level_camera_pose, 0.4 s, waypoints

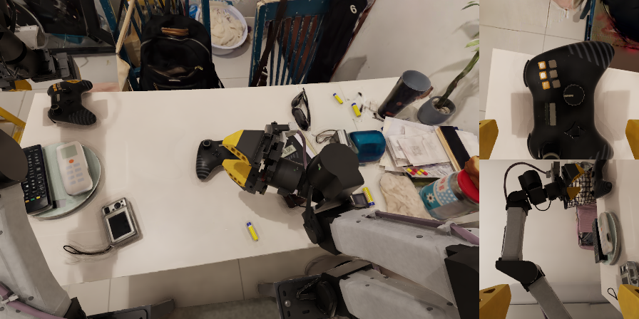R 14 393 215, -93 1 36, 1 100 -3, 75. L -425 468 437, -12 94 33, 95 0 32, 92. Camera 578, 7 88 46, 100 -8 0
R503598304407501536501600497075 L394617359488594533595500532092

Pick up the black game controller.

R502587310404503526501600495075 L395625358490596527594500535093
